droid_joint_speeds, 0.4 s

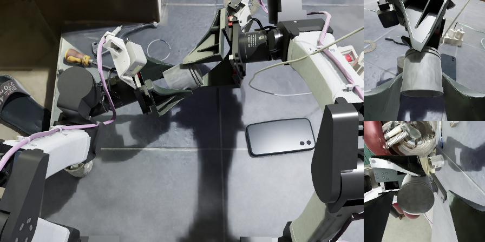R joints 6 107 76 -35 -68 28, 341 -30 189, 6 94 -34, -5 -34 -94, 87. L joints -14 93 30 68 55 -14, 319 1 186, 36 -93 5, -92 -35 17, 57. Camera -2 -6 848, 34 1 -94, 1 -100 0

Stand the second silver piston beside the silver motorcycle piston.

[0.05, -0.03, -0.08, 0.15, 0.02, 0.11, 0.00, 0.01, 0.01, 0.00, 0.01, 0.01, 0.00, 0.49]
